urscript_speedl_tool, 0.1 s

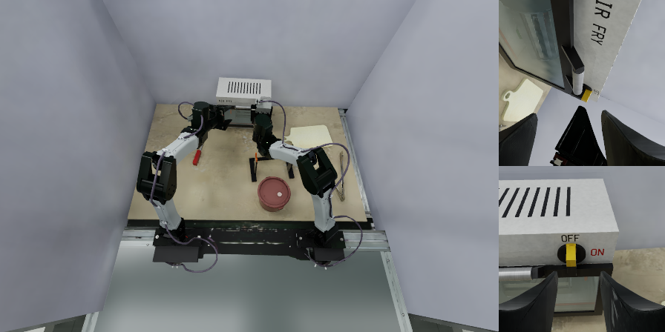R 69 748 698, 8 -3 100, 100 1 -8, 38. L -79 753 670, 38 39 84, 2 -91 41, 59. Camera 979, 2 88 47, 100 -2 0

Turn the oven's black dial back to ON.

speedl(in_tool([-0.002, 0.008, 0.004, -0.03, 0.00, 0.00]), a=5) # right
rq_move(146) # right
speedl(in_tool([0.020, -0.010, -0.035, 0.00, 0.00, 0.00]), a=5) # left
rq_move(81) # left
